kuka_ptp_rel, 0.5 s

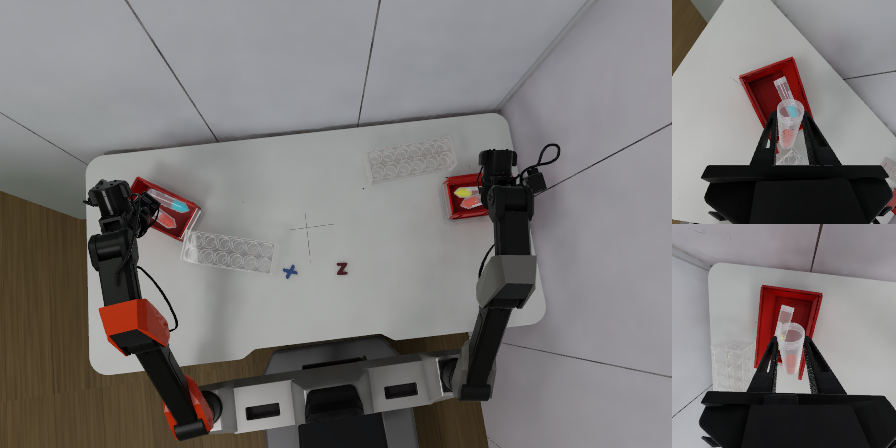R joints -9 137 -134 73 -21 71, 442 -449 131, 22 -39 -89, -97 -19 -16, 29. L joints 6 136 -136 59 3 -33, 509 388 141, 53 14 -84, 58 -78 24, 30. Camera 223 -9 1245, 17 -4 -98, -12 -99 2

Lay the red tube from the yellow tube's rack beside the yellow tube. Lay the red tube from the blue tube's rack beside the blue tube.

R: PTP_REL {A1 -0.90, A2 1.76, A3 7.48, A4 -7.73, A5 0.28, A6 -0.76}
R: GRIP(19.1)
L: PTP_REL {A1 0.17, A2 3.86, A3 2.33, A4 -4.48, A5 0.01, A6 -0.05}
L: GRIP(18.9)
